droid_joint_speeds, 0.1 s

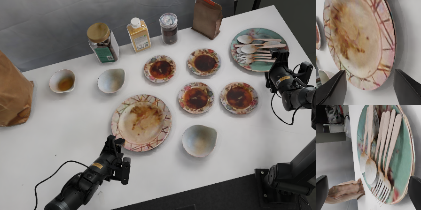R joints -12 106 -32 -19 -43 95, 398 -445 89, 89 -19 -42, -41 9 -91, 94. L joints -31 67 -14 16 -6 78, 232 156 81, 60 -40 -69, -57 39 -72, 50. Camera -19 -13 838, 44 1 -90, -23 -97 -12

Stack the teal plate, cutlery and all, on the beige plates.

[0.01, -0.01, 0.01, 0.02, 0.01, -0.01, 0.06, 0.93, -0.87, 0.27, 0.04, -0.33, 0.00, 0.50]
